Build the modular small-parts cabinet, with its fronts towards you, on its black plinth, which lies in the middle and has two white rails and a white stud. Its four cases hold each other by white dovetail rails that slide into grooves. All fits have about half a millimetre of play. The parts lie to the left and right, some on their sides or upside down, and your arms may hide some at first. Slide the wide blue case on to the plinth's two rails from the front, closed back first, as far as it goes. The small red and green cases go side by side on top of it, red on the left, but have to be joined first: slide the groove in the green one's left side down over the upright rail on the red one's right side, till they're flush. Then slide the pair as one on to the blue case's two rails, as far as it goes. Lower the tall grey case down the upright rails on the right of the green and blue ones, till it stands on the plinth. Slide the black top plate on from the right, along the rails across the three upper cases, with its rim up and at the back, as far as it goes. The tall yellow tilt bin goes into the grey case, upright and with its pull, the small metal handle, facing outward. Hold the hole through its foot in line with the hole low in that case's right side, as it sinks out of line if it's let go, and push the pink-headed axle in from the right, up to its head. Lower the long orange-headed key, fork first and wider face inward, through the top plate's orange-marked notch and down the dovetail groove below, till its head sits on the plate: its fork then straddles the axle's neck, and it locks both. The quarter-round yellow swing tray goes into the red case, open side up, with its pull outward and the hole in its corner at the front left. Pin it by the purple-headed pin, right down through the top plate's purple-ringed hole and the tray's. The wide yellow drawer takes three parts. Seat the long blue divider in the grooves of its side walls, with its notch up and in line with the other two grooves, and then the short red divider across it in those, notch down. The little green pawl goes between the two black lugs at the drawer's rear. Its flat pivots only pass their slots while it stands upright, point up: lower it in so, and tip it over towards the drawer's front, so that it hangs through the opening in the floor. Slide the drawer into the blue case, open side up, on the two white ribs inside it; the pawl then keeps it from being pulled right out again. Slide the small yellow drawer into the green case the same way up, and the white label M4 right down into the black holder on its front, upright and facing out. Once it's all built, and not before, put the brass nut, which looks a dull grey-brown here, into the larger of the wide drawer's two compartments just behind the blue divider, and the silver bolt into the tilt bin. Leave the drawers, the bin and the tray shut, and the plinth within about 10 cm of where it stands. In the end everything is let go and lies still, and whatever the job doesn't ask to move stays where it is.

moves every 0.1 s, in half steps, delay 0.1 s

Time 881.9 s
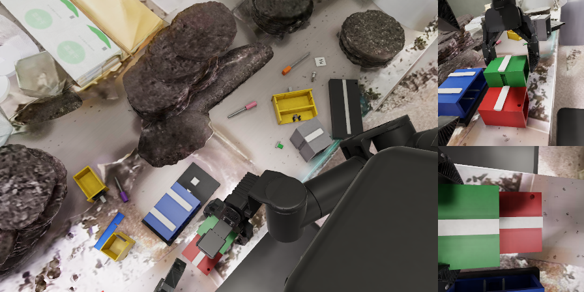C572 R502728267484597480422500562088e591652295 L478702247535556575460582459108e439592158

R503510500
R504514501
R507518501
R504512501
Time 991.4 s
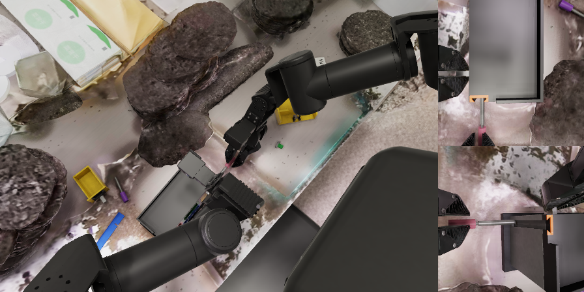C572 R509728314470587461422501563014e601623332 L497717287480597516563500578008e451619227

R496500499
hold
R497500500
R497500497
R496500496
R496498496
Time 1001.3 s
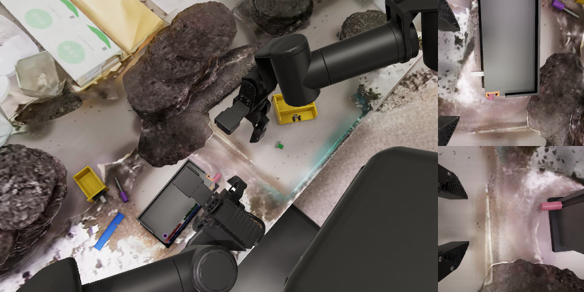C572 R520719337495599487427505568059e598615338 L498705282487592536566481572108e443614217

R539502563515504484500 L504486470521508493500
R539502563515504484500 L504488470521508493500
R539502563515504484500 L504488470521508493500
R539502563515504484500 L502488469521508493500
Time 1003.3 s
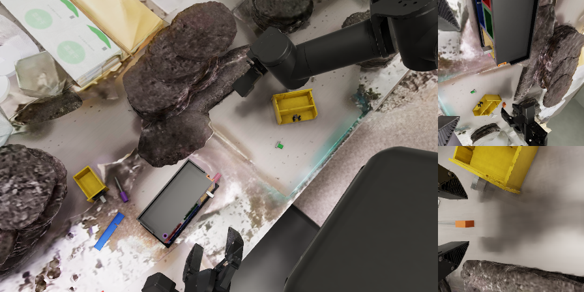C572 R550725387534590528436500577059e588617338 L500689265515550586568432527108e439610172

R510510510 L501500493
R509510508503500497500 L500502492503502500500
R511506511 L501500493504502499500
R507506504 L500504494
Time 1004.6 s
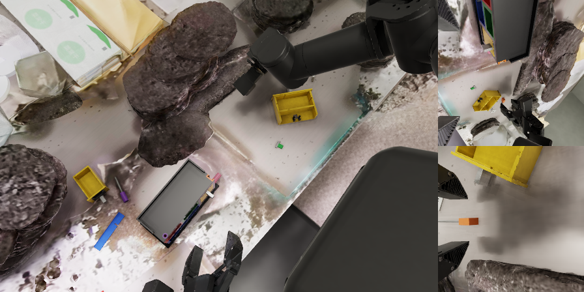C572 R552727390536588530436500577059e586617338 L500689263517547587568430524108e440610170

R501502499
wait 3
Re480480512
Re462460522
R497492509e449450523
R493488510504496499500e445448519
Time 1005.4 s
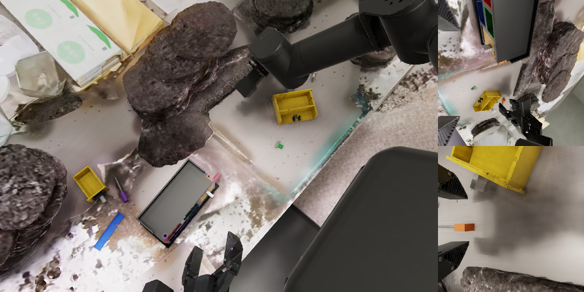C572 R553728388536589528437501578059e580612340 L500689263517547587568431524108e440610170

R495488511504496496500e442450514
R495490511e439454508
R495490514e439454505
R499488516e439456500
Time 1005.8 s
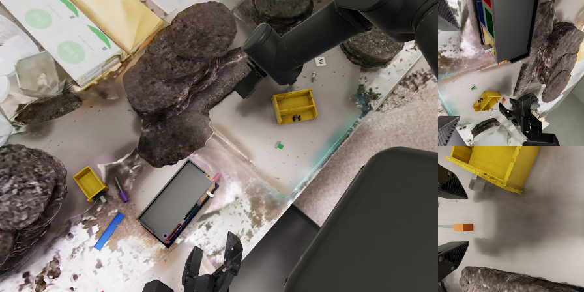C572 R553728388537588529437501577059e569603342 L500689263517547587568431524108e440610170

R499488516e438460495
R499490516e436464488
R497490514e433470483
R500490514e435474478
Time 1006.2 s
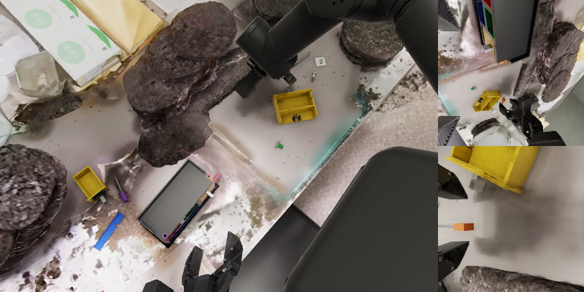C572 R552728388537588529437501578059e556596340 L500689263517547587568431524108e440610170

R502490516e435480473
R502490516
R502490516
R502496507
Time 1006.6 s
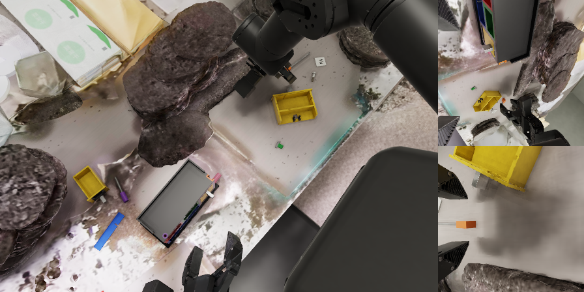C572 R553727389537588530436501577059e548594337 L500689263517547587568431524108e440610170

hold
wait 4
R500500500501502501500
R497500500
hold
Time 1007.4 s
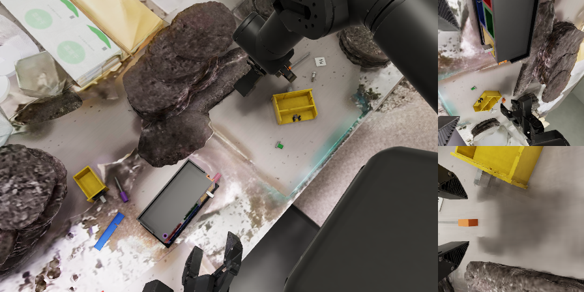C572 R552727390537588531436500577059e548593337 L500689263517547587568431524108e440610170

Re514500508
Re514500508
R504506490
R504506490
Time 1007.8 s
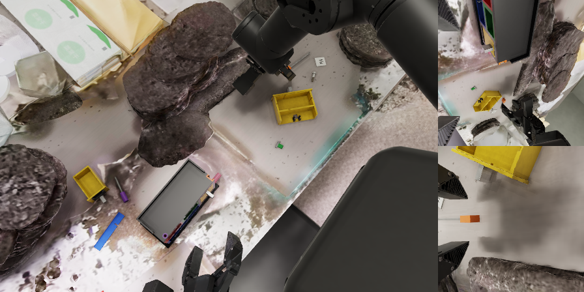C572 R551726390537588532436499577059e549593338 L500689263517547587568431524108e440610170

R504504493
R506502494
R506502494
R503502494
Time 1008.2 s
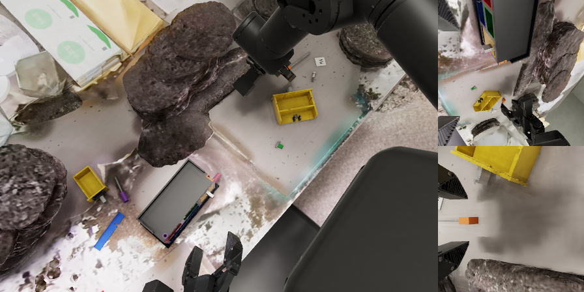C572 R552727390537588531436499577059e549594338 L500689263517547587568431524108e440610170

R501502496
R501502496
R501502496
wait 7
R501504501499500501482
R503506503499500501482
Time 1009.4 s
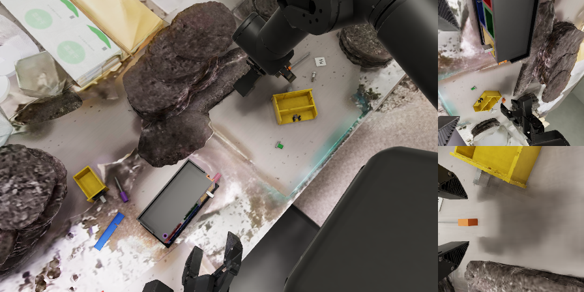C572 R552727389537588531436500577056e550594338 L500689263517547587568431524108e440610170

R507512504500500500475
R507516507500500500483e524522507
R507516504500500500490e528520508
R506514503
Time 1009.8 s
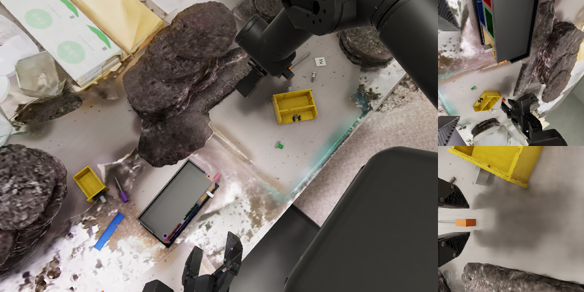C572 R554730390537588531436500577032e552597339 L500689263517547587568431524108e440610170

R503514503
R503512506
R504514504
R501508504
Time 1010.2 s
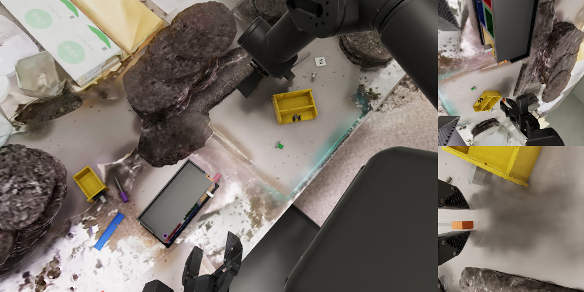C572 R555732391537588530437500577031e554599339 L500689263517547587568431524108e440610170

R499504501500500500469
R496500501500500500469e510502504
R496500501500498500479e510502504
R500500500500500503489
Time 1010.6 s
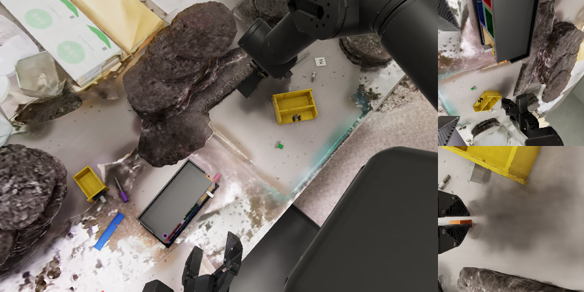C572 R555733391537588531436500577011e555601339 L500689263517547587568431524108e440610170

R500500500499500501489
R500500500500500500489
hold
hold
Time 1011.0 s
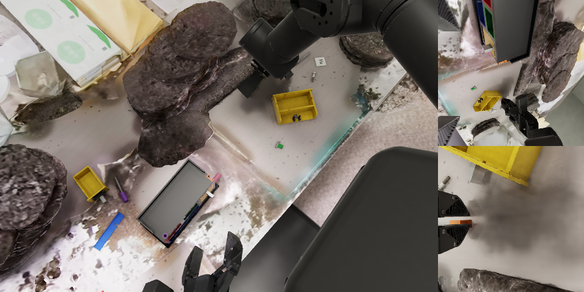C572 R555733391537588531436500577011e556599340 L500689263517547587568431524108e440610170

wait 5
R490478485503506508490
R478456468509510517490
R464448457512514522490
R458456448513516527490
R467472460507512521490
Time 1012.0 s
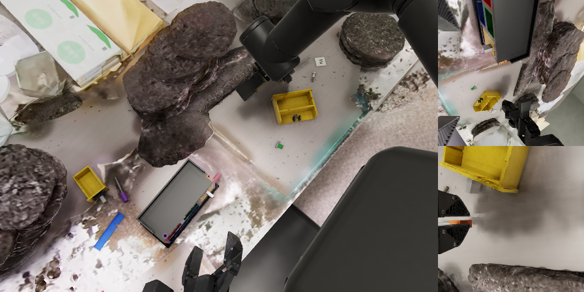C572 R550725383527589536445484582011e560592343 L500689263517547587568431524108e440610170

R470474459507512521490
R465466455512514525490
R471474458506510520490
R470472459507512521490
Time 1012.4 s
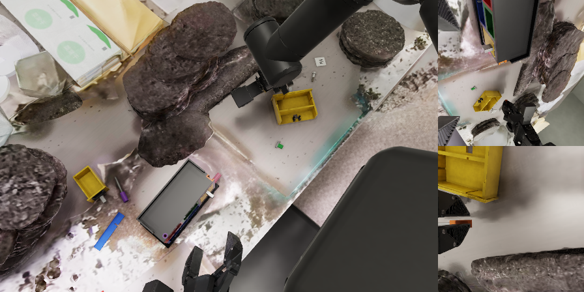C572 R545720374517590539455472585011e567588345 L500689263517547587568431524108e440610170

R467466454510516527490
R472476459505510521490
R474476458505510521490
R467470451506516528490
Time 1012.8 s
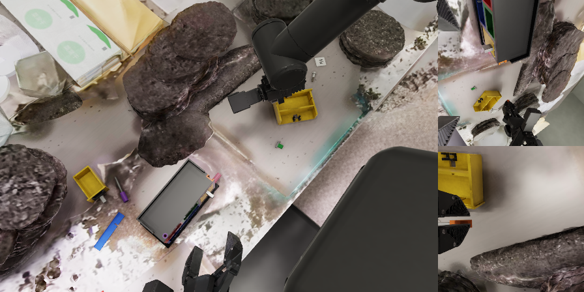C572 R539713366506589545468459585011e574587347 L500689263517547587568431524108e440610170

R472478457502512521490
R475476459502510521490
R467470451503514528490
R478478457500512523490
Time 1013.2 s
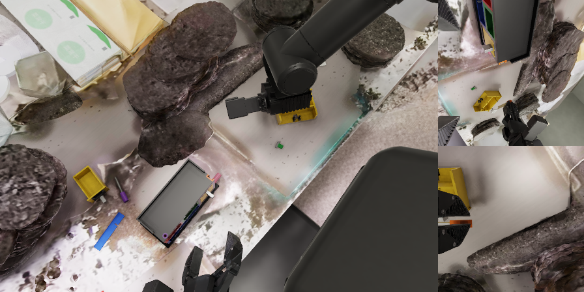C572 R533708357494588548485452586012e580588347 L500689263517547587568431524108e440610170

R477478458500510523490
R470470451500514528490
R477476455498510523490
R477476458499510521490
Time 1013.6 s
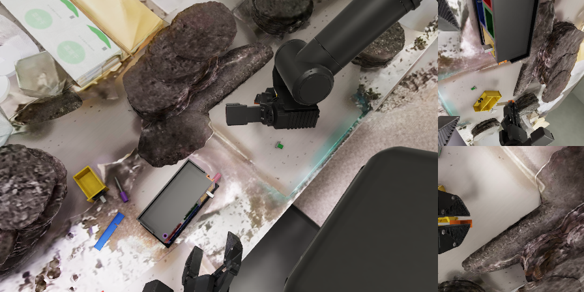C572 R528703348484586548499451587012e586589347 L500689263517547587568431524108e440610170

R470468454500514528490
R478478457499510521490
R481478456499510521490
R470470451500514528490
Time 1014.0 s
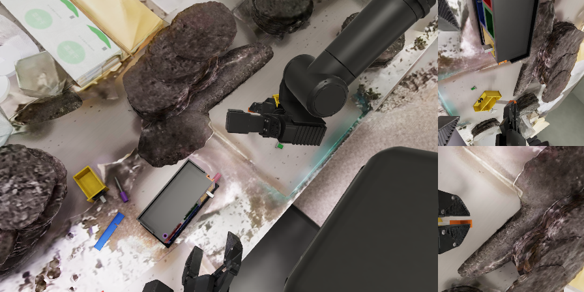C572 R522697340473581552515451586012e589592347 L500689263517547587568431524108e440610170

R477478455498510523490
R478480454498510523490
R470468451500512528490
R478480454496508521490
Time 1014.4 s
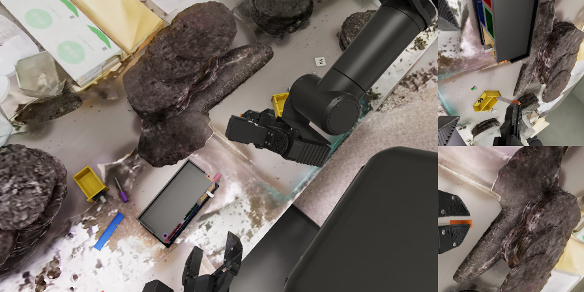C572 R516690331463575555532455583012e590597346 L500689263517547587568431524108e440610170

R478480454495508523490
R470470451498512528490
R478480454496508521490
R478480454493506521490
